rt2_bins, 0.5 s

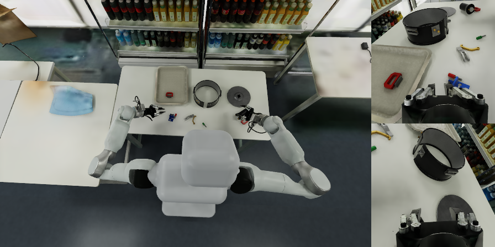R 477 -331 108, 58 43 -69, 81 -29 51, 61. L 472 205 71, 33 -70 -63, -94 -33 -12, 20. Camera -42 17 1303, 32 2 -95, 3 -100 -1

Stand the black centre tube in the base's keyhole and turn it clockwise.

0 137 101 119 88 144 184 84 119 119 118 148 148 65 202
